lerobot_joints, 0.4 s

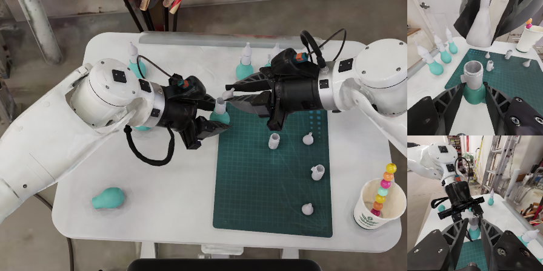R joints -42 -40 33 -92 44 20 45, 473 -17 159, 20 87 -45, 97 -24 -3, 20. L joints 47 -53 -33 -85 -28 26 -42, 478 1 66, 22 -73 -64, -96 -26 -3, 37. Camera 0 0 855, 49 4 -87, 3 -100 -2
{"right_j1.pos": -42.2, "right_j2.pos": -39.9, "right_j3.pos": 33.5, "right_j4.pos": -92.2, "right_j5.pos": 44.0, "right_j6.pos": 20.1, "right_j7.pos": 45.1, "right_grip.pos": 23, "left_j1.pos": 47.3, "left_j2.pos": -53.2, "left_j3.pos": -33.0, "left_j4.pos": -85.4, "left_j5.pos": -28.3, "left_j6.pos": 26.1, "left_j7.pos": -41.5, "left_grip.pos": 44}

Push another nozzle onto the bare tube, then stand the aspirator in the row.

{"right_j1.pos": -42.5, "right_j2.pos": -40.8, "right_j3.pos": 33.1, "right_j4.pos": -91.3, "right_j5.pos": 43.5, "right_j6.pos": 19.5, "right_j7.pos": 44.8, "right_grip.pos": 0, "left_j1.pos": 47.3, "left_j2.pos": -53.2, "left_j3.pos": -33.0, "left_j4.pos": -85.4, "left_j5.pos": -28.3, "left_j6.pos": 26.1, "left_j7.pos": -41.5, "left_grip.pos": 0}
